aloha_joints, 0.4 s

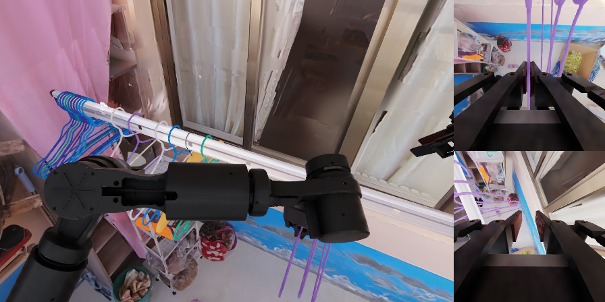R joints -63 0 153 -112 121 135 30, 385 -431 1666, 54 6 -84, 52 -81 28, 26. L joints -49 94 7 -66 -121 76 -64, 318 -147 1473, 26 -17 -95, -56 -83 -1, 5. Camera -6 88 2086, 72 -11 -68, -15 -99 0
[-0.860, 1.639, 0.117, -1.148, -2.117, 1.335, -1.116, 0.06, -1.092, -0.005, 2.678, -1.962, 2.110, 2.363, 0.521, 0.31]

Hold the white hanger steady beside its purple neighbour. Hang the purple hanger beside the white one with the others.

[-0.869, 1.625, 0.138, -1.240, -2.062, 1.257, -1.186, 0.00, -1.092, -0.005, 2.678, -1.962, 2.110, 2.363, 0.521, 0.33]
